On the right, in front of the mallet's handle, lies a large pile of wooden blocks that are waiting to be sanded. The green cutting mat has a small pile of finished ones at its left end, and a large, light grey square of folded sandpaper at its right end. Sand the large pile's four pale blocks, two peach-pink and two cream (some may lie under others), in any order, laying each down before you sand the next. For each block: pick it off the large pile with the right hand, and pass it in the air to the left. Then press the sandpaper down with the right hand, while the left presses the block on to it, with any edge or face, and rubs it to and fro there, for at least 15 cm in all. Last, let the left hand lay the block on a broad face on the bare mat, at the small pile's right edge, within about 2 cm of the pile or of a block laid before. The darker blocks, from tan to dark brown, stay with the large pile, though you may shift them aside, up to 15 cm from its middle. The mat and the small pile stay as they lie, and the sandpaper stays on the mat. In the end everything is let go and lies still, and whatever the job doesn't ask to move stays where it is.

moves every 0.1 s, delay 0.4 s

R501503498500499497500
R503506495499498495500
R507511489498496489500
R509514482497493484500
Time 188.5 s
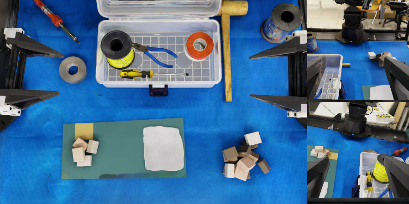C578 R542628291400505498497482598063 L457626289600499497497498400063

R512517476497491481500
R513519473498490481500
R514519473499490481500
R514519472499489481500
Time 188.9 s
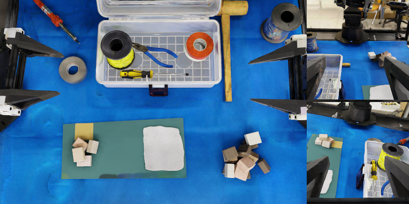C578 R544635288402519494491485598063 L457626289600499497497498400063

R514519473500489481500
R514520473501490480500
R514520473502490480500
R514521473503489481500
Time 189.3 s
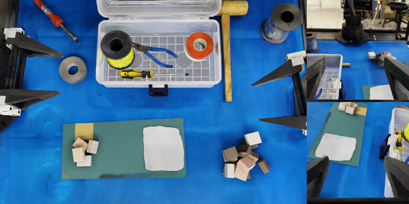C578 R550644279412543483477491597063 L457626289600499497497498400063

R513520474504490482500
R511517476504491484500
R508510481503492488500
R506507485503494490500
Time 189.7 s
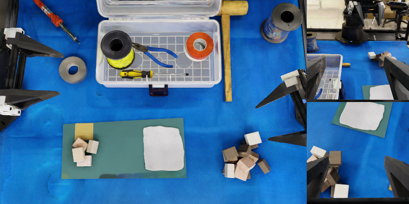C578 R556654270429565474463497593063 L457626289600499497497498400063

R505505487503495492500
R505504486503495493500
R503503489502496494500
R502500490501497495500
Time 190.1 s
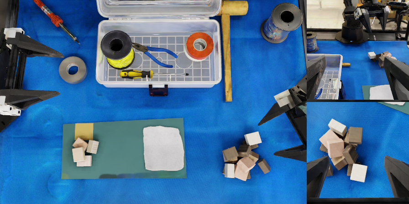C578 R560661264445579472455500589063 L457626289600499497497498400063

R500498493501498498500
R500498493501498498500
R500498492501498497500
R501499492501497496500
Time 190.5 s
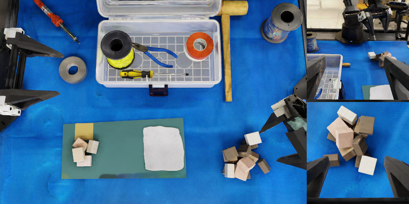C578 R562665261454585474452501588063 L457626289600499497497498400063

R501498492501497497500
R500497494
R499495495
R497493496
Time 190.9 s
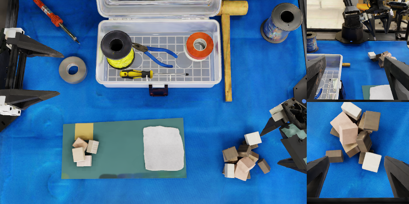C578 R563667259460588475450502587063 L457626289600499497497498400063

R498494497
R498493496
R498494497
R498494498
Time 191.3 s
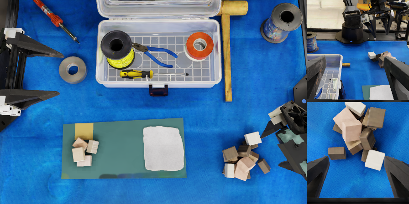C578 R564667258462589475449502586063 L457626289600499497497498400063

R499496499
R499498499
R500499500
hold
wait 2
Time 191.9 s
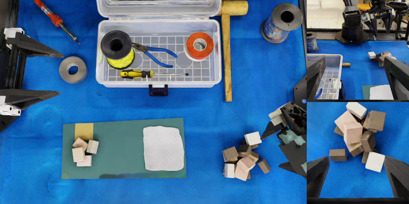C578 R563666258461588474449502586063 L457626289600499497497498400063

hold
R500502501501502497500
R499503503502503495500
R499506507505507489491
R498509511507510484491
R497511515508513481486
R496512517508514481490
R497512517508514481495
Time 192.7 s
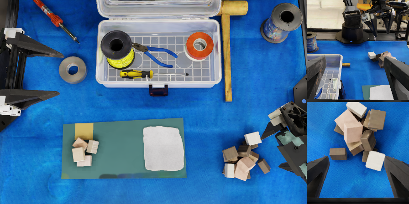C578 R563666258464590476449503586062 L457626289600499497497498400063

R498512517508514481500
R499512514507512484500
R499511512506510487500
R499508508504507492500
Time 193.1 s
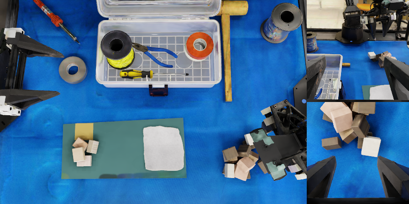C578 R563670262482598489462504592047 L457626289600499497497498400063

R500507506502504495500
R500508504501503498500
R500509504
R500509504
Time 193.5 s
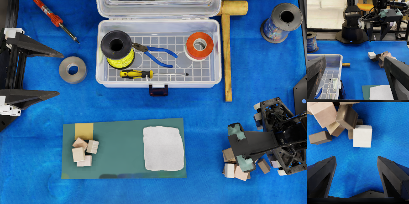C578 R563674266500600498474502597047 L457626289600499497497498400063

R502509504
R503509505501502498500
R504509505501502498500
R504507505501502498500
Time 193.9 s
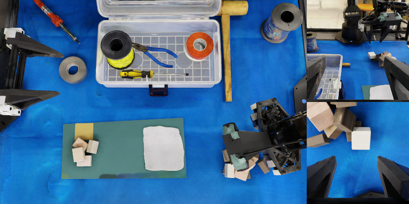C578 R562675266500600498475502597047 L457626289600499497497498400063

R504506505
R504505506
R505505506
R504504505
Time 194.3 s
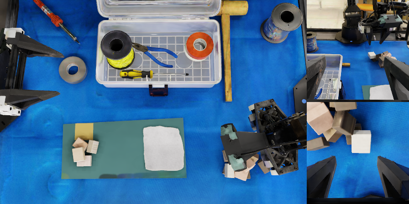C578 R562677266501600498475502597047 L457626289600499497497498400063

R504504505
R503503504
R502502502
hold
hold
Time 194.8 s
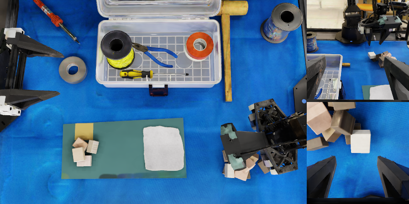C578 R563678266501600499475502597047 L457626289600499497497498400063

hold
hold
R500503501
R500507502
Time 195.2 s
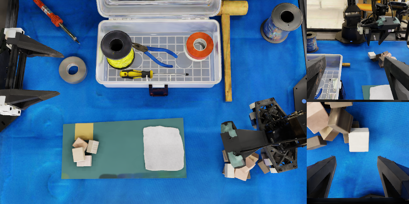C578 R563678267502600499477501597047 L457626289600499497497498400063

R501515502500501500500
R500520502
R500518501
R500516501
R500514501
R500513501
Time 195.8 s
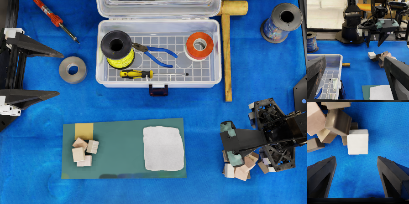C578 R563682267502600499477501597047 L457626289600499497497498400063

R500510501
R501509501
R501507500
R500508500
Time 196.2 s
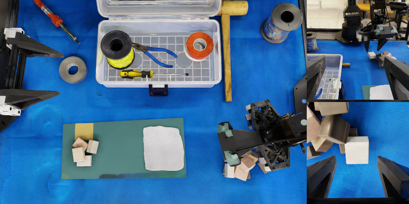C578 R563687267502600499477501597047 L457626289600499497497498400063

R500508500
R500506500
R501504500
R501502500
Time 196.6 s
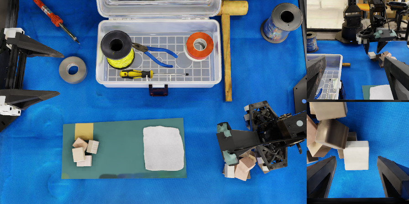C578 R563690268502600499478501597047 L457626289600499497497498400063

hold
hold
hold
R500500500500500500460
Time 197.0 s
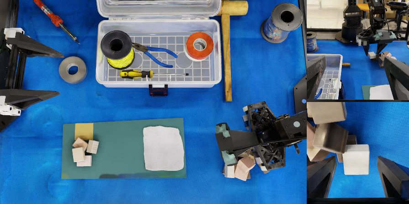C578 R563692268502600499478501597047 L457626289600499497497498400063

R500500500500500500460
R500500500500500500468
R500500500500500500472
R500500500500500500472
R500500500500500500472
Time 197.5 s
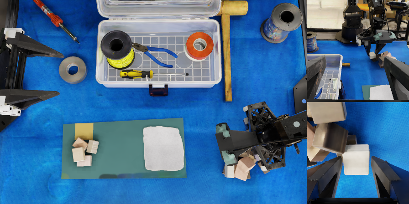C578 R563692268502600499478501597031 L457626289600499497497498400063

R499497500
R498494499
R497486499
R494477498
R492467497499501503490
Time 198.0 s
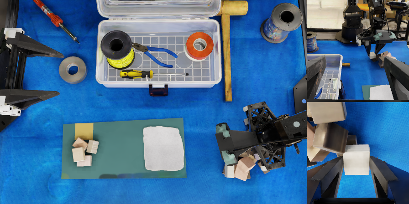C578 R564692268502600499478501597029 L457626289600499497497498400063

R492462498498502504490
R486460497496505510490 L500500500500500500493
R480462497494508514490 L500500500500500500493
R473468497492510518490
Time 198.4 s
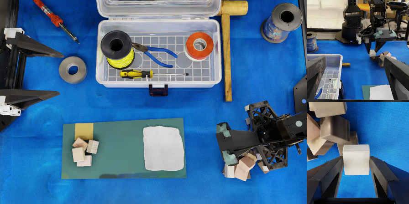C578 R564687268504600500478501597029 L457626289600499497497498400063

R468473496491511520490
R466478495490511521490
R465482495490511521490
R466486496490511521490 L502502498502500500500
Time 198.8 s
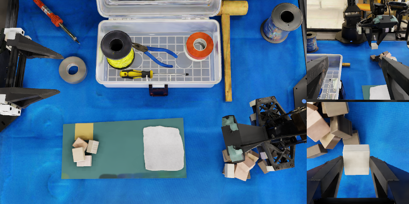C578 R559676267491599494485504599029 L457626289600499497497498400056

R467488497490510520490 L505505495505500500500
R468488497489510520490 L511511489509500500500
R468487498489510520490 L516517484512500500500
R468487497488509520490 L521521481513500500500
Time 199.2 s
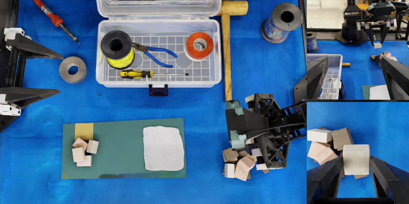C578 R547671265466593486497514599029 L458625289600498497497499400056

R468487497488508520490 L523524480514500500500
R478491498492506513490 L515517487510500500500
R479492498492505513490 L515516486511500500500
R475492498491506515490 L519518483514500500500
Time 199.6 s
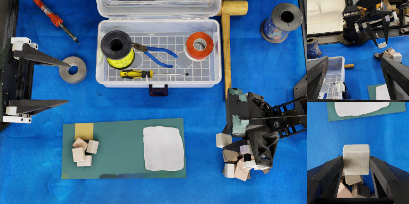C578 R538669264446582481503525597029 L461629285600498495496513401056

R469490498489507519490 L524521477517500499500
R468489498488508519490 L525518475517500498500
R479491498492504513490 L517508484510500497500
R480492497494504514490 L517508485510499497500
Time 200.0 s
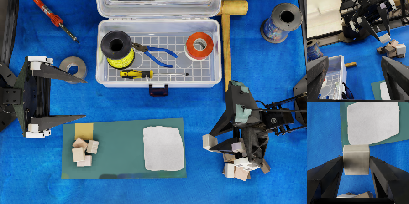C578 R528666262429566476505538592029 L468639278600501495495531405056

R476491498494507516490 L521512483513498497500
R472490498492511518490 L523515478515499498500
R475489496492511518490 L521514478514499498500
R482490495494507513490 L515507487508499498500
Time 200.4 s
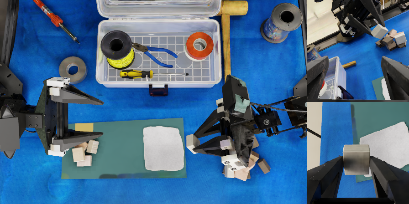C578 R520663262418551476505549587029 L474645272600501494494545411056

R482488494495508513490 L513504489507499498500
R480486494494509514490 L512503490508498498500
R483487493495507513490 L511502491507498498500
R484487493495506513490 L508499493505499498500
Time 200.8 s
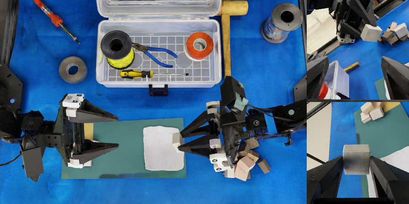C578 R512662262407534483506557582029 L481652265600502495495561421056

R486488494495505512490 L506497496503499498500
R488489493495503511490 L505496497502499498500
R489488493495503510490 L504495497502499498500
R491489494496502508490 L504495497
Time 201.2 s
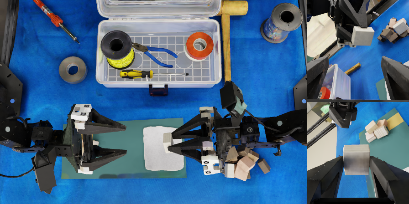C578 R505660262402519493507563577029 L485656261600502497496569428056

R491489493496502509490 L503494498
R491490493495502510490 L502493499
R492490493496501509490 L502493500
R495491493498500506490 L502492499
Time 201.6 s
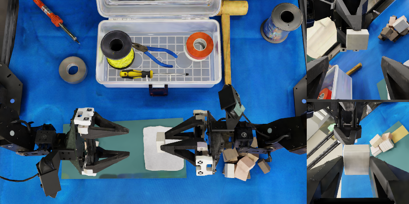C578 R502659262400510498505568573029 L486657260600502498497572431056

R497491493499499504490 L501492500
R498492492 L501492499
R499492493 L501493500
R499492493 L501494500
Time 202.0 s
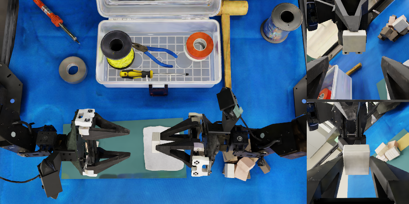C578 R500659262400503501503571571029 L486657260600502498497572431056

R499492493 L500496500
R499494493 L500497501
R499496496
R500497499
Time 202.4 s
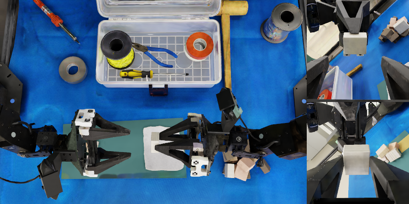C578 R499658262400502501502571570029 L487656260600501498498572430056

hold
hold
L503503500
L506505500500501500500
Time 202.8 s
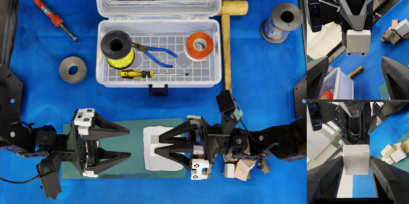C578 R499657260400500500500571570029 L487655260600500498498571430056

L513506500
L518507502
L517506502
L515505502
L513505501
L511504502
